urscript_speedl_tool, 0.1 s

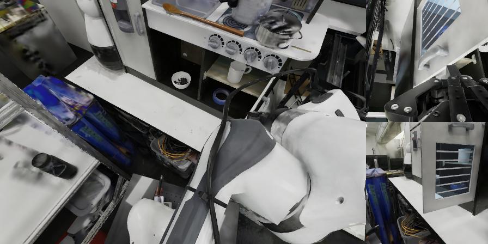R 223 397 257, 11 73 68, -98 -1 17, 0. Camera 857, 0 86 51, 100 0 0

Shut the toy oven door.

speedl(in_tool([0.074, -0.008, 0.079, -0.02, -0.02, 0.01]), a=5)
rq_move(254)
